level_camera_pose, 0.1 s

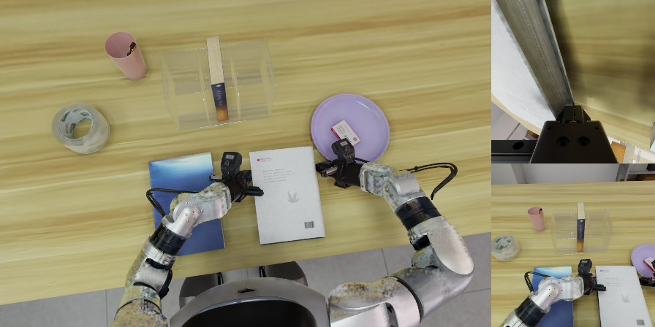R 180 735 182, -55 76 35, -82 -41 -39, 0. L 18 730 164, 46 73 52, -88 45 14, 0. Camera 764, 1 97 25, 100 -1 0
R545684295445576535418459461000 L504683291546573552412545514000

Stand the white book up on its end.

R539672300435559548424457451000 L509672297552560562415542531000
